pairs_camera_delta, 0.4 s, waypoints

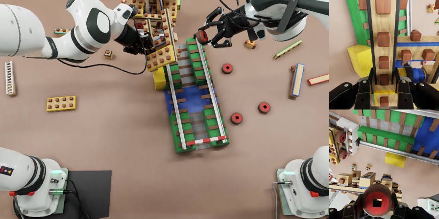R 141 -266 883, -74 19 64, 22 98 -3, 52. L -59 -234 985, 62 28 73, 78 -22 -58, 32. Camera 1035, -1 -35 -94

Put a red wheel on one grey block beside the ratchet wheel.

R: position x=-20 y=+16 z=+9 rotation rx=-4.9 ry=-3.7 rz=+0.7 grip=-40 | L: position x=+0 y=+0 z=+0 rotation rx=+0.0 ry=+0.0 rz=+0.0 grip=-31
